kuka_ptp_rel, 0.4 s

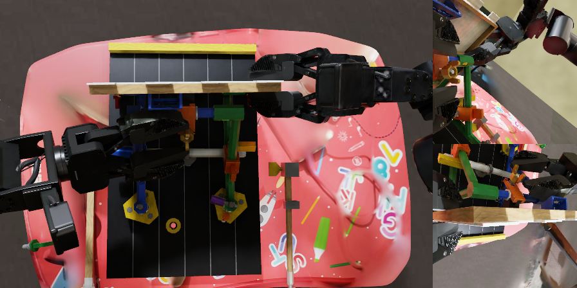R joints -27 -41 33 -93 1 8 62, 483 -110 185, 17 72 -68, 97 2 26, 15. L joints -72 41 -124 -76 -2 -42 26, 402 2 192, 22 -96 -17, -60 0 -80, 42. Camera 301 7 858, 14 -8 -99, -1 -100 8

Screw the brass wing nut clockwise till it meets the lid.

R: GRIP(0.0)
L: PTP_REL {A1 -1.37, A2 3.49, A3 -0.53, A4 -1.97, A5 -1.21, A6 -1.51, A7 -0.03}
L: GRIP(42.9)
